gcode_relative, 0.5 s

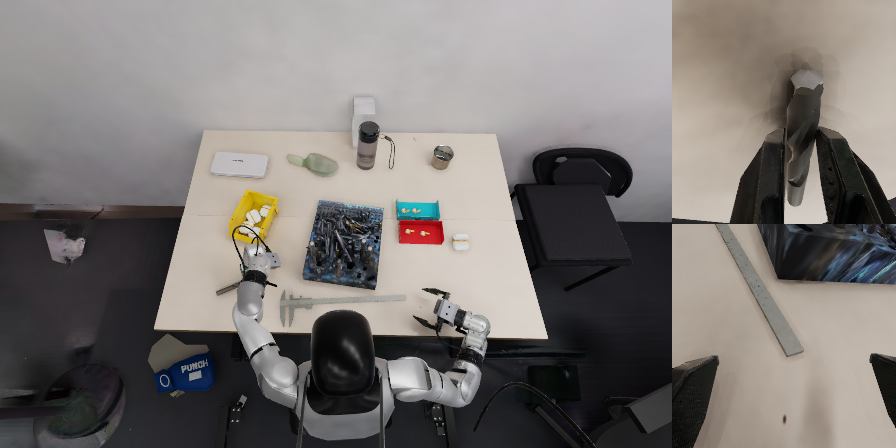R 207 -248 51, 49 80 -35, 87 -44 22, 82. L 328 279 14, -11 27 -96, -93 -36 1, 16. Camera -29 12 1076, 45 -2 -89, -6 -100 -1

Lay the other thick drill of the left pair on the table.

T2 G91 G1 X1.3 Y-0.1 Z-0.4 A-0.2 B-0.1 C0.5 S30.7
